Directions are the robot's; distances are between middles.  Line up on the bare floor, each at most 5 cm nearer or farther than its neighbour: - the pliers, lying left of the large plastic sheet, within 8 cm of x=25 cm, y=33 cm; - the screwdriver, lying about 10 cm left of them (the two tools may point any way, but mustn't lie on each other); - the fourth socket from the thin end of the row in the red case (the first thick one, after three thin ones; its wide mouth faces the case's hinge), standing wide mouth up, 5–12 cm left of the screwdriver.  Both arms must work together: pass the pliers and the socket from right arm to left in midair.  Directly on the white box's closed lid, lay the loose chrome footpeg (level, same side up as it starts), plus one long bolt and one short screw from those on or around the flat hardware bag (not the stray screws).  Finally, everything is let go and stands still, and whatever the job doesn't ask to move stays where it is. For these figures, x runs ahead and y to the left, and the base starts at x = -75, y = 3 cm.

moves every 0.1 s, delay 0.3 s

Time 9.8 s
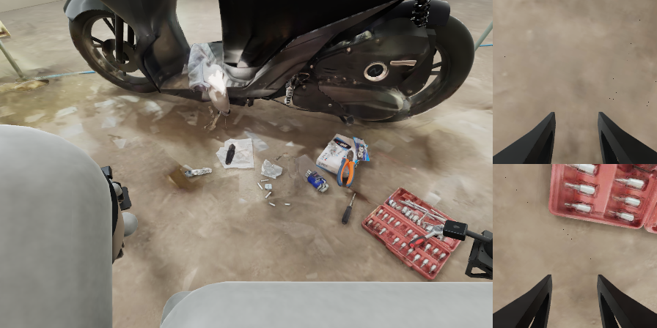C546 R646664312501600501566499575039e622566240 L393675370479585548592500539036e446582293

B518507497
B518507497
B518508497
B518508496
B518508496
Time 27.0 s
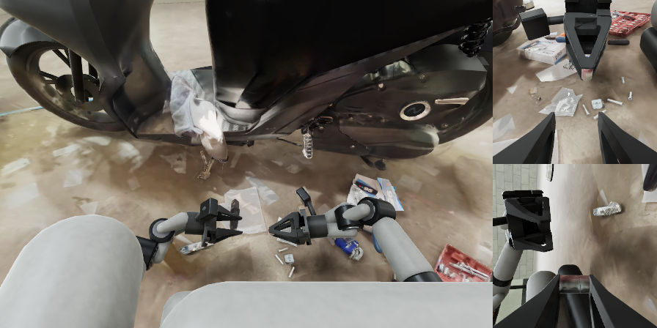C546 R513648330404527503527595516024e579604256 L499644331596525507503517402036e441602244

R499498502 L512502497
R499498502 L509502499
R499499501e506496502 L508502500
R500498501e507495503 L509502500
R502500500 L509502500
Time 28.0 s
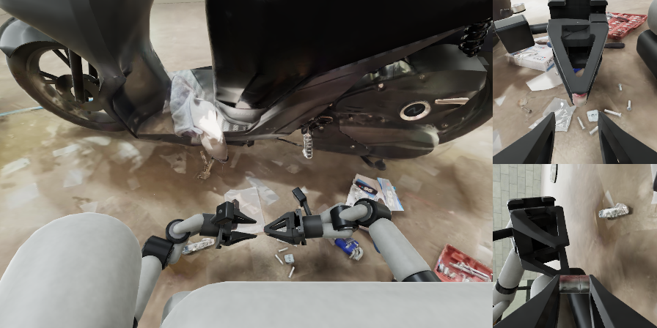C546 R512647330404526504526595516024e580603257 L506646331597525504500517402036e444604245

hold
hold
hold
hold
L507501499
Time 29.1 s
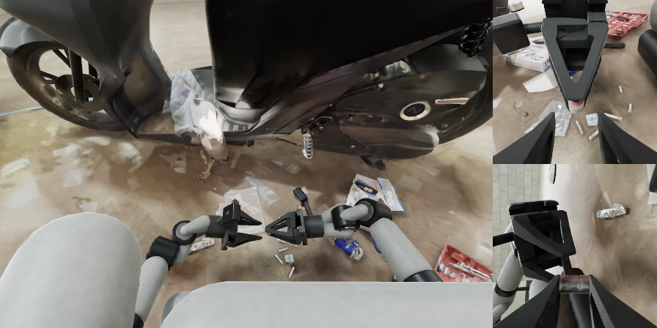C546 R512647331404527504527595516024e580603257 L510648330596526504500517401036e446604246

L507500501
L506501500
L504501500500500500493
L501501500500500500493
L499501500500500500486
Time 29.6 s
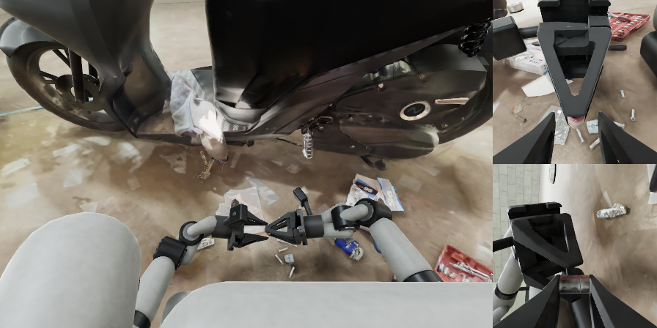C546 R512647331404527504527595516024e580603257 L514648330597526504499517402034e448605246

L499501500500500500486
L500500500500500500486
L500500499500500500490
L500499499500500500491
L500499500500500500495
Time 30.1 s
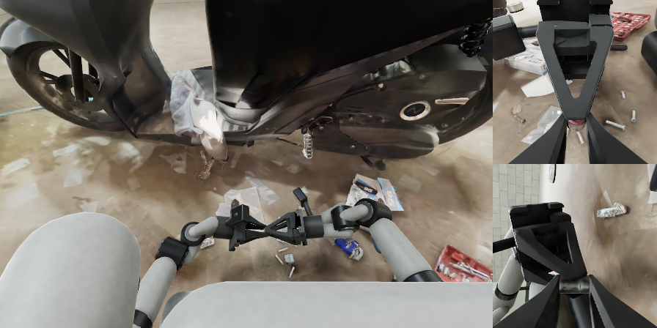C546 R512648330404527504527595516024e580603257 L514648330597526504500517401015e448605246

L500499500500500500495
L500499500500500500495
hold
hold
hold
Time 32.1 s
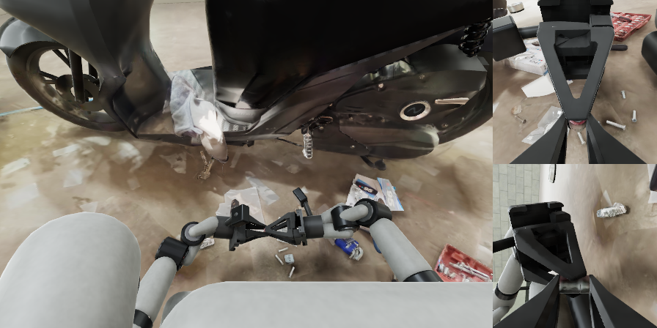C546 R512648330404527504527595516024e580603257 L515648330597525504500517402015e448605246

hold
hold
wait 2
L499500499500500500514
L499500499500500500506
hold
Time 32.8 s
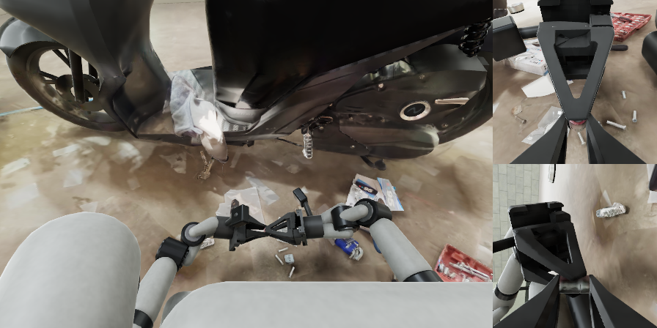C546 R512648330404527504527595516024e580603257 L515648330597525504500518402015e448605246

L501498501
L501498501
hold
hold
L499500500
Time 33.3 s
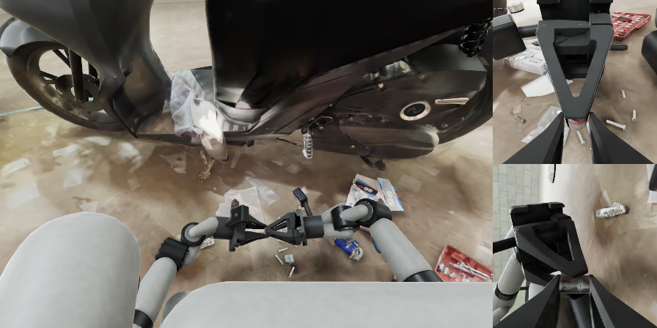C546 R512648330404527504527595516024e580603257 L514649330597525504500517402021e448605246

L499501500
hold
hold
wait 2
L500498501
L500497502
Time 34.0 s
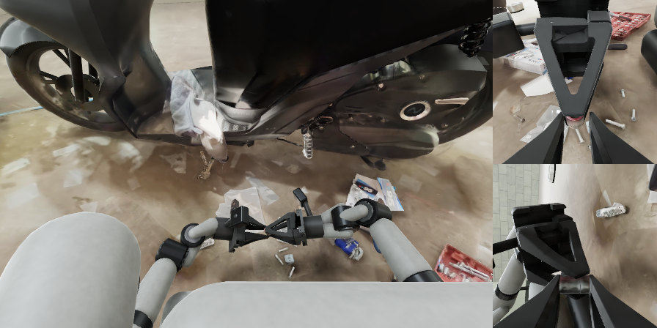C546 R512648330404527504527595516024e580603257 L514649330597525504500517402021e448605246

L500497501500500500493
L500497501500500500493
L500498501499500500489
L500499501499500500491
L500499501499500500492
L500499500500500500495
L500499500500500500495
hold
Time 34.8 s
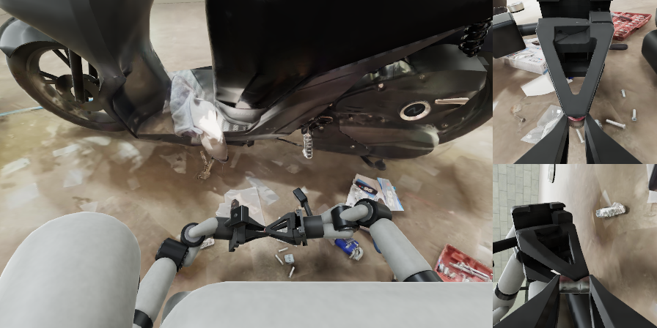C546 R512648330404527504527595516024e580603257 L514649330597525505500517401012e448605246

hold
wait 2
R500499500500500501518 L500500500500500500506
R500499500500500501518
R500499500500500500512
hold
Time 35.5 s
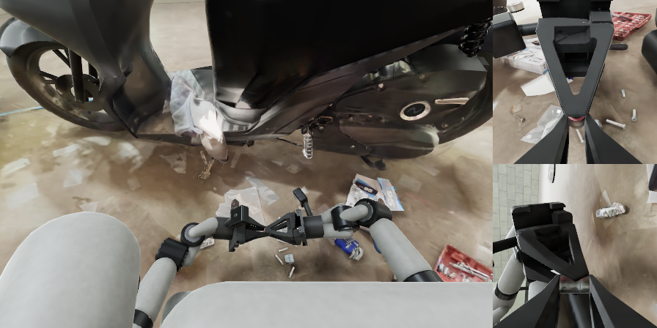C546 R512648330404527504527595516029e580603257 L514649330597525505500517401012e448605246

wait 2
R504499500 L491497500
R508498500 L483494500
R514496499 L471497501500497501500
R519495499 L466500502499495501500
R517497498500501498500 L465504502498492500500
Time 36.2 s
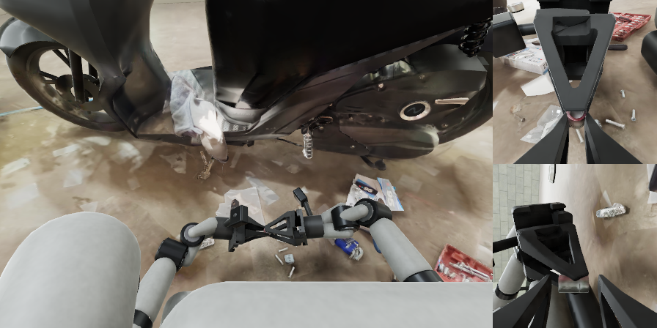C546 R513648330404527504527595516040e581603257 L512649330597525505500516401012e447605246

R514500496500501496500 L465508502498491499500
R512501496500502496500e510496493 L464509503498490499500
R508505494498501496500e510495496 L477507502498493500500
R512507495499502494500 L477506502498492500500
R513506495499502494500 L471506504498489499500
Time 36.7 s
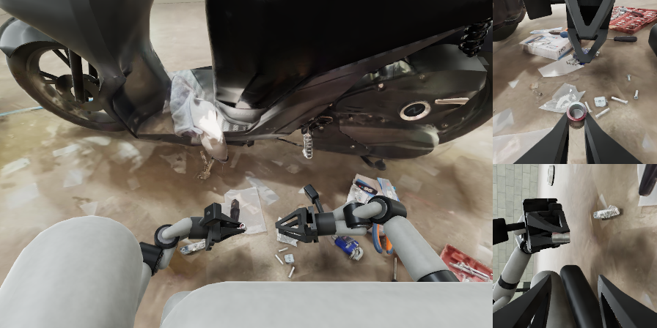C546 R520645331404529506529594516040e585601255 L494649333595525516512515402012e443603243

R516506493499503493500 L462509506498486500500
R511506494498502494500 L476508502498491500500
R511506493498502494500 L478506502498490499500
R517506493499504492500e509497489 L470506505498486499500
R517506493499504493500e511495489 L467508505497486500500
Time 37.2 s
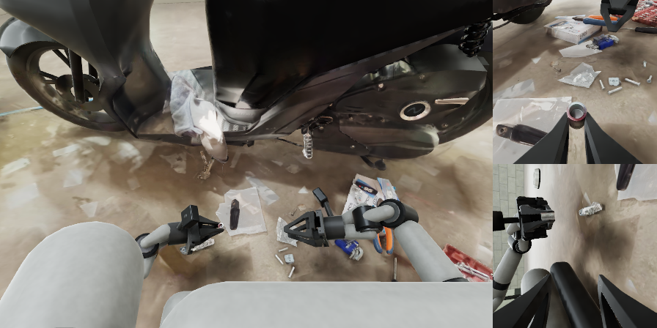C546 R526648329408537510539591514040e588601252 L481652335592527530527513405012e441602239

R520509492498503491500 L468509504496486500500
R523510493498504489500 L466508505496483499500
R516505494499503492500 L473507503497486500500
R516507491498503493500 L475507502497486499500
R521508490498504491500e509495486 L469507505497483499500
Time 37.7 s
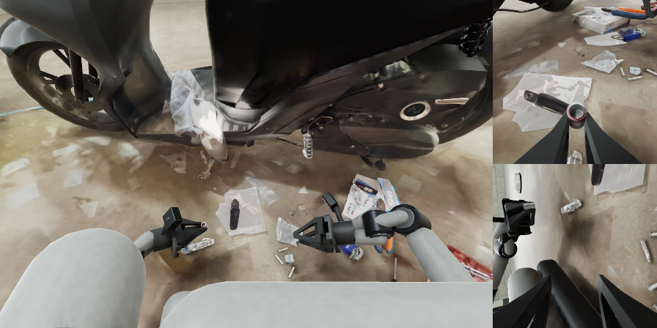C546 R535650327414550515551586509040e590600247 L466655338583527549548509413013e441602236

R516506493499504493500e512493490 L475504504498487500500
R517507493499503492500 L479504504498487500500
R522508492498504489500 L473505506498483499500
R527509490498505488500 L464507505497479499500
R525509488498505489500e505496485 L465508504496479499500
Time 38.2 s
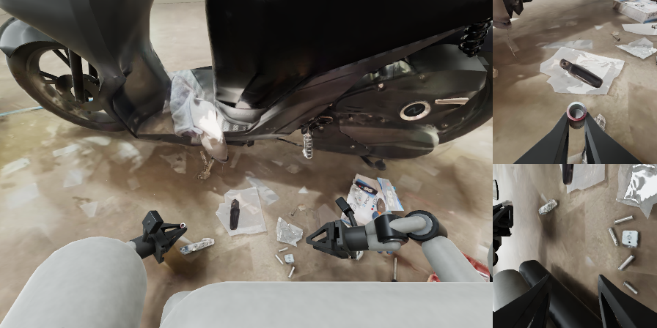C546 R542653324421559518561579504040e592600241 L454658340570530564566505425013e442603231

R524509488497505489500e506495485 L468507504496480499500
R527510490498506488500 L469505505497480499500
R528509491499506488500 L469504506498479499500
R525509489498505488500 L471505505497479499500
R526509489497505488500 L472505504497480499500
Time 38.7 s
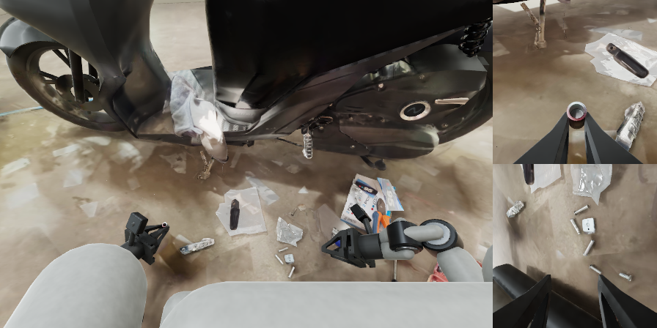C546 R556657320437574523575566495040e593599235 L437662342545535582588501452013e446604229

R525507491498505489500 L471504504497480499500
R525507491498506489500 L471504504497479499500
R524508489498506489500 L473503504497479500500
R525508490498505489500 L473502505497480500500
R525509489498505489500 L473501506498480500500
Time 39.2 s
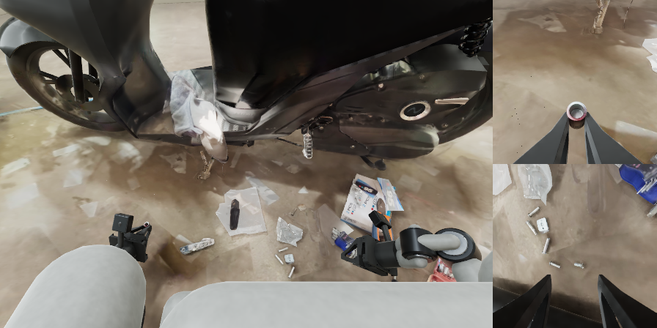C546 R569661316455585526586550486040e591600230 L423666343515540590599498485013e452607229

R525508490498506489500 L473501506498479500500
R524508490498506489500e476510494 L475503504497479500500
R524508490498506489500 L474505503496479500500
R524507490498506489500 L474507502496480500500
R525507490498505488500 L474509502496480500500
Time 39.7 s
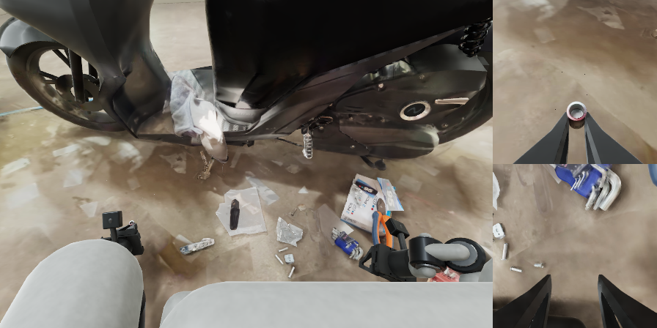C546 R582665312475593527592532476040e583603226 L410667346484544589598497519013e458609235

R527507491498506488500 L475510502496480500500
R526508490498506489500 L478518502497481499500
R526508490498506489500 L482522503498484499500
R517506493499504492500 L489516502498491500500
R515506495499503493500e487504501 L495512502499496501500
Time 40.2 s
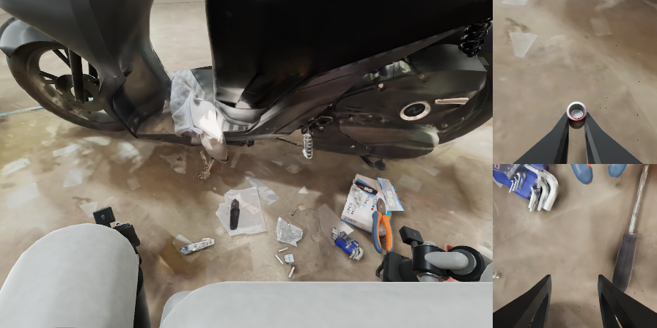C546 R594668308494596526593515468040e577606224 L398673347457549575586499550013e462610246

R517508495498503493500e486504502 L496513500
R512508496499504496500 L498517498
R507505497499502498500 L498510498
R505506499 L499505500
R505507501500501498500e491503504 L498502501
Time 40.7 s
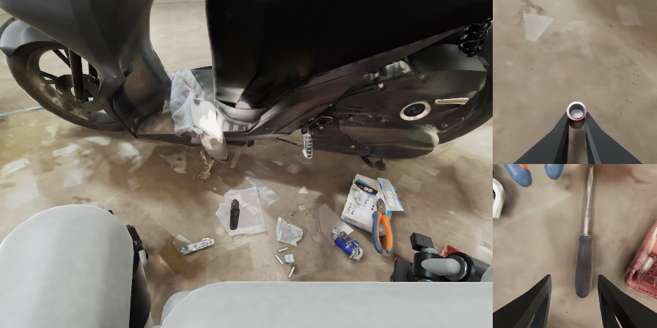C546 R602672305507597523592502462040e572607224 L396682347451550571582499558013e462608256

R504507501e488504505 L499503501
R499507502 L499505499e503498508
R499507503 L499504499e503498508
R502507502 L501503501
R502504503e493502504 L504503502
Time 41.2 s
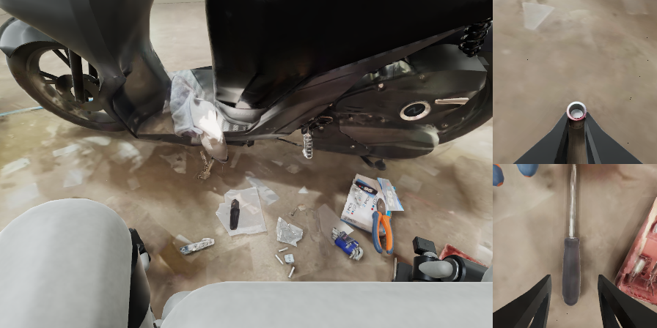C546 R604675304510597523592500460040e570608225 L395684347450551570581501558013e461607259

R501502502e492502503 L502502501
R498500502
hold
hold
hold
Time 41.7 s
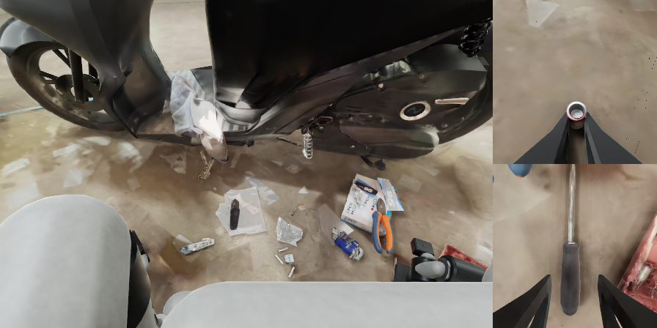C546 R605678305511597523592499460040e568609226 L394685347449550570581500559013e461606261

R499502501500501499500 L501500500500501500538
R498505503 L501500500500500500538
R499507504500502499500 L501500500500500500527
R502508504 L500500499500500500507
R503508503 L501495498
R502508503e492502507 L503491496
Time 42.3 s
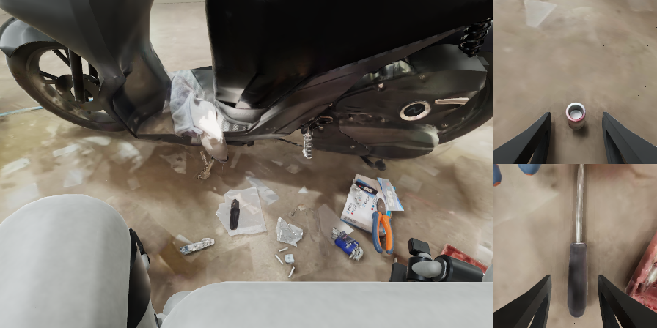C546 R603680306510597523591501459040e567609228 L395685347450550570581500558049e462607261

R504508502e492502507 L506483492
R499508504 L509483487
R500504503 L507490488
R500502502 L505492489
R501502502 L504489491e514503488
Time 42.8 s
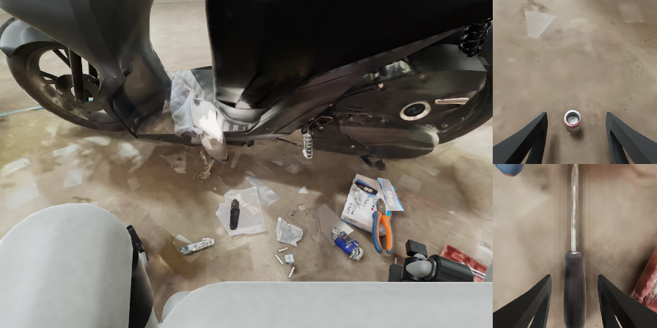C546 R604684307512597522591499458040e565610230 L396679346451549572582499557049e465609255

R501503502 L504486492e515503489
R500502502 L504491492
R500502501 L503493492
L502494493
R501501501 L502493495
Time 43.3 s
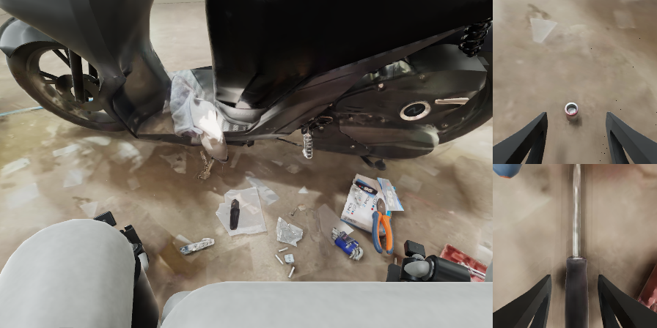C546 R605685307511597522591499458040e565610231 L399673343450550571582500558049e470611248

R501501501 L503493496
R501501501e495501503 L503493495
R500501501e495501503 L502496496
R499500501500500500494 L501498497
R501499501500500500494 L500499498
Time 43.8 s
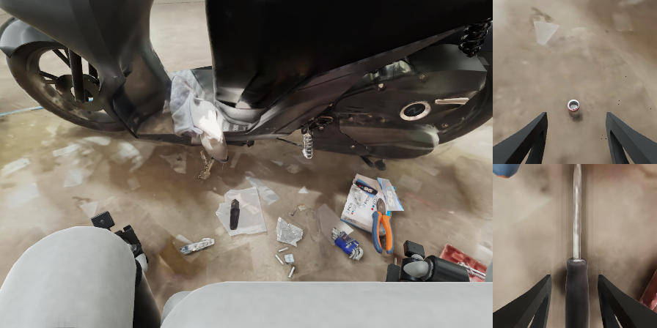C546 R605686307512597522591499458040e565610231 L400670341450550571582500558049e472611245

R501499501500500500488
R501500500500500500488
R500500500500500500488
R500500499500500500488
R500500500500500500488
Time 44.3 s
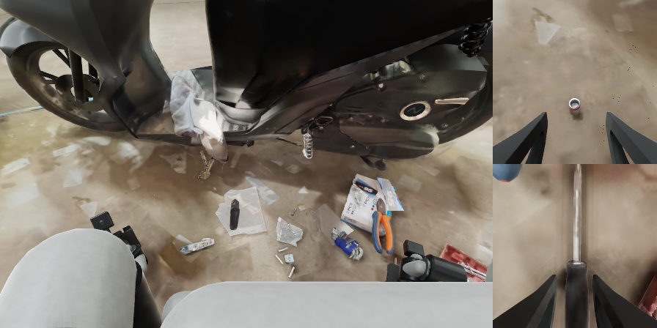C546 R605686308512597523591498458024e564610232 L400670341450550571582500558049e473611244

R500500500500500500489
R500500500500500500494
R500500500500500500494
R500500500500500500494
R500500500500500500504
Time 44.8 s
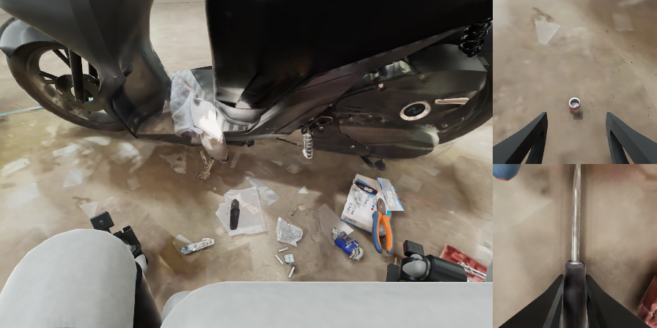C546 R605686308512597522591499458019e564610232 L400670340450550571582500558049e473611244

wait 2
R500493500 L502499500500501499500
R500485500 L504499500500502498500
R498475497 L510498501500505494500
R499469495 L515497501501508490500
R488469497502499504500 L518496501501510488500
R478472500503498508500 L518496499501510488500
